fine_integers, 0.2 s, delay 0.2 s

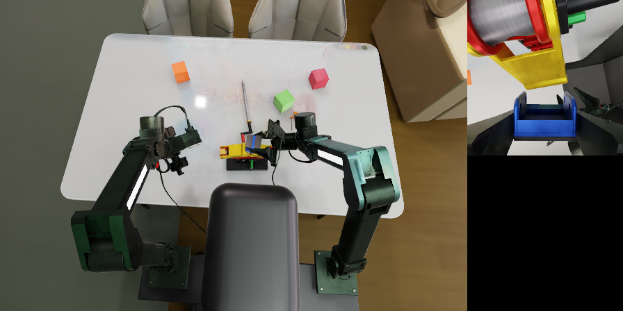R 383 -3 141, 7 94 -34, -97 14 18, 55. L 351 248 153, 37 -19 -91, 87 42 27, 60. Camera 46 49 949, 34 2 -94, 3 -100 -1
38307,-283,14089,-12694,16607,10955,5456,35131,24820,15292,14961,22660,707,6032

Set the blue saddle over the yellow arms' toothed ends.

37564,1276,14690,-14323,13824,10959,1361,35151,24811,15291,14979,22646,705,6040
